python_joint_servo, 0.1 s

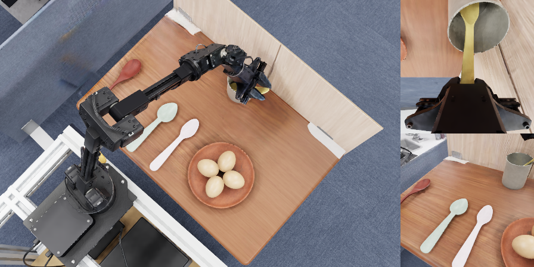R joints -6 22 1 -41 55 -87, 407 -135 125, 24 -61 -76, 96 24 12, 19. Camera 51 -298 1210, 17 18 -97, 67 -74 -2
arm.servo_j([-0.105, 0.377, 0.013, -0.721, 0.961, -1.512])
arm.gripper.move(0.019)

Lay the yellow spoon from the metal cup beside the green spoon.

arm.servo_j([-0.121, 0.320, -0.082, -0.654, 1.049, -1.614])
arm.gripper.move(0.000)
